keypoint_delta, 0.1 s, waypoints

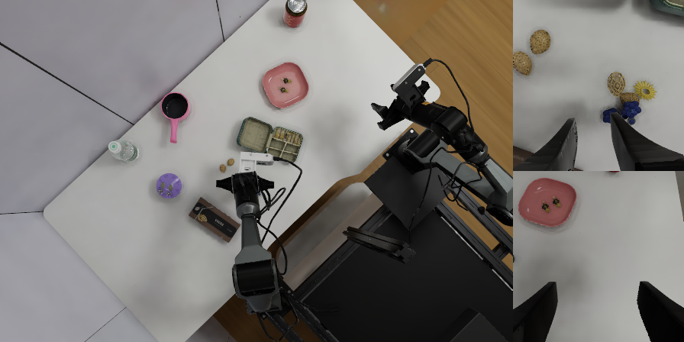R 348 1205 271, -43 78 45, 73 1 68, 68. L -27 1370 46, -2 100 2, 100 2 -3, 31. Camera 1436, 0 100 6, 100 0 0

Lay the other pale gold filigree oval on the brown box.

R500500501496501494501501502 L519517509505499497496500498
